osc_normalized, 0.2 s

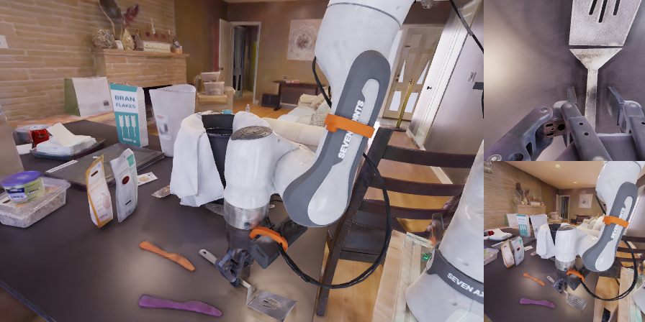R 373 193 21, 0 1 -100, 8 100 1, 36. Camera 159 507 480, 54 -74 -41, -79 -60 5

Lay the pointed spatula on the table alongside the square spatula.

[0.002, -0.001, 0.018, -0.003, -0.001, 0.000, 0.20]
